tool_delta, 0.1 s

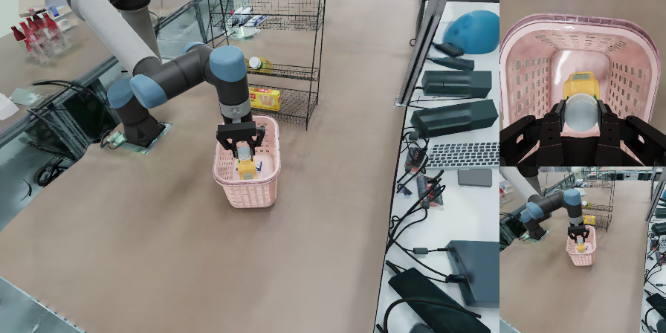R -81 571 563, 0 100 1, -100 0 -4, 36. Camera 763, -8 75 66, 99 11 0

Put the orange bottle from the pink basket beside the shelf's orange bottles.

R494497439501497501464
